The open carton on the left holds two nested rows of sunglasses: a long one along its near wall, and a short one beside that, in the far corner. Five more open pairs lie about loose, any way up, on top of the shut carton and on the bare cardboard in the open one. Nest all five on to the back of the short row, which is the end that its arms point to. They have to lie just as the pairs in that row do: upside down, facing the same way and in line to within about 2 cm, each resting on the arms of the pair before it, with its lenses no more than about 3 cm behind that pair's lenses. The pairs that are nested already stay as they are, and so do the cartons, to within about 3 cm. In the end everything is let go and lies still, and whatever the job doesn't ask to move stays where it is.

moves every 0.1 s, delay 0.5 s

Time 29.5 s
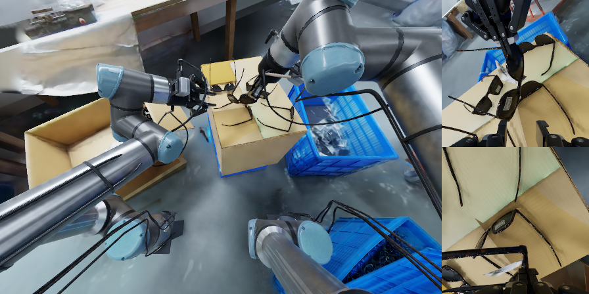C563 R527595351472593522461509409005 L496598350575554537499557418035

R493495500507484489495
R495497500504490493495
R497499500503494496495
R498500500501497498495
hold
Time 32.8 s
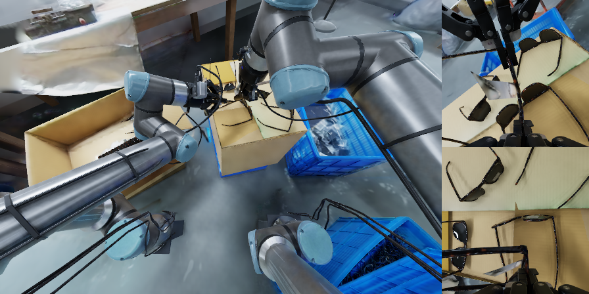C563 R521592351491593535523536410005 L506605356575554538500558418005

hold
R500500500500500500529
R500500500500500500529
R500501500500500500529
R500501500500500500529
R500500500500500500517
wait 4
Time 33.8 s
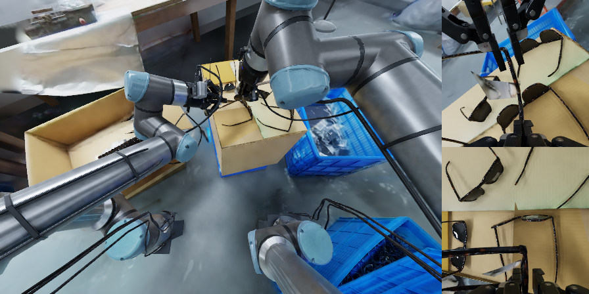C563 R521593351491593535523536409024 L506604356575554538500558419005

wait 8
R501490497
R503469489
R504459484
R504464486
R503474490
R502486494
R501493497
R501497498
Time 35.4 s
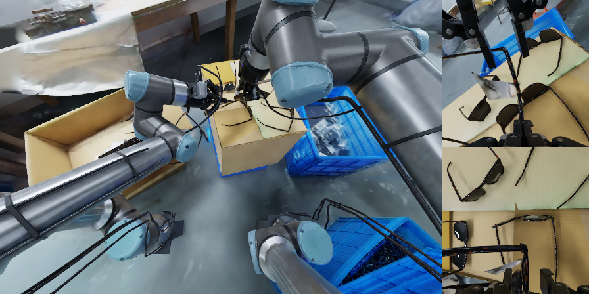C563 R521590350491593535523536410034 L506605356575554538500558418005

hold
hold
hold
hold
hold
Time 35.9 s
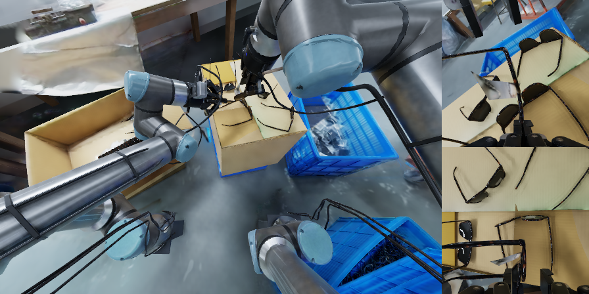C563 R521582347491593535523536410034 L506605356575554538500558418005

L496501503498499500496
L487503511494494500496
L472507523488488500496
L453511537481480499496
L431515549474471498496
L408518558468462496496
L387521561463454494496
L407517547470463495496
